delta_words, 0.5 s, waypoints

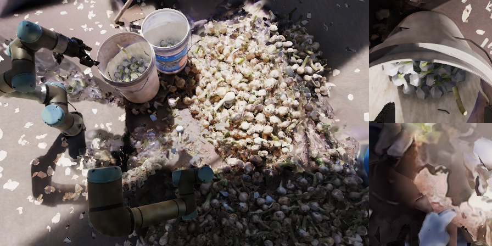R 97 1326 28, 0 100 0, 48 0 88, 50. L -444 926 591, 42 88 23, -49 1 87, 88. Camera 1352, 0 96 26, 100 0 0

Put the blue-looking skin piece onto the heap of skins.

R down 16 near 1 tipaway 0 close 4
